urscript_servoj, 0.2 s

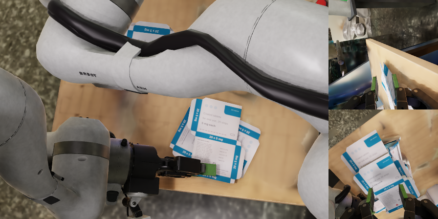R joints 18 35 42 -85 -24 111 5, 450 222 235, -1 0 -100, 85 -52 0, 52. L joints 23 21 -33 -163 -98 128 -86, 236 49 38, -2 -89 -46, 1 46 -89, 31. Camera 88 -58 1198, 23 17 -96, 4 -99 -16
servoj([0.3123, 0.6043, 0.7252, -1.4843, -0.4104, 1.9333, 0.0934]) # right
rq_move(103) # right
servoj([0.3991, 0.3590, -0.5762, -2.8531, -1.7183, 2.2305, -1.5058]) # left
rq_move(166) # left

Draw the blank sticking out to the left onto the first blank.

rq_move(104) # right
servoj([0.4539, 0.3286, -0.5112, -2.8766, -1.5994, 2.2013, -1.5219]) # left
rq_move(168) # left
